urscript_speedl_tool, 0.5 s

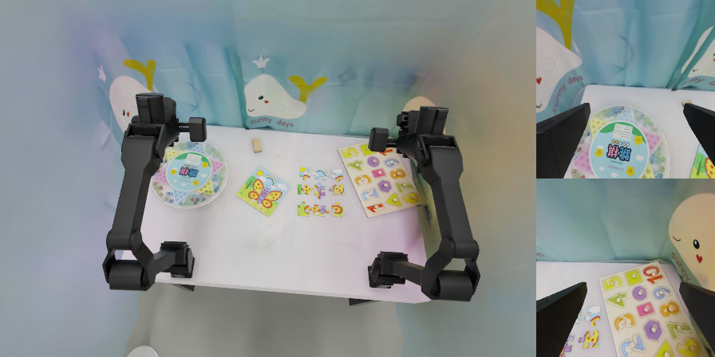R 375 678 486, 4 67 74, 100 1 -6, 86. L -250 653 512, 1 62 79, 100 1 -2, 86. Camera 953, 1 89 46, 100 -1 0

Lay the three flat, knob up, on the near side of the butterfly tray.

speedl(in_tool([-0.245, -0.024, 0.226, 0.04, -0.71, -0.08]), a=5) # right
rq_move(0) # right
speedl(in_tool([0.000, 0.000, 0.000, 0.00, 0.00, 0.00]), a=5) # left
rq_move(0) # left
